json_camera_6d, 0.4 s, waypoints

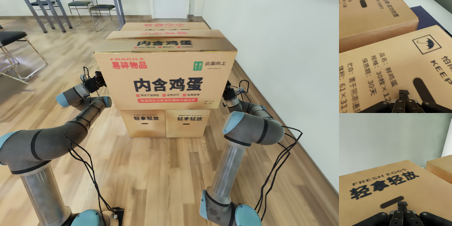R 302 -237 804, -48 -84 -25, -1 -29 96, 0. L -336 -235 801, 80 -55 22, 0 -37 -93, 0. Camera 973, 0 -68 -73
{"right": {"position": [0.302, -0.237, 0.804], "rotation": [0.875, -0.465, -0.133, -0.007, -0.287, 0.958], "gripper": 0.000}, "left": {"position": [-0.336, -0.235, 0.801], "rotation": [-0.594, -0.749, 0.294, 0.002, -0.366, -0.931], "gripper": 0.000}}

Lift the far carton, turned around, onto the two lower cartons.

{"right": {"position": [0.296, -0.237, 0.807], "rotation": [0.870, -0.473, -0.138, -0.011, -0.300, 0.954], "gripper": 0.000}, "left": {"position": [-0.335, -0.235, 0.806], "rotation": [-0.593, -0.751, 0.291, 0.000, -0.361, -0.932], "gripper": 0.000}}
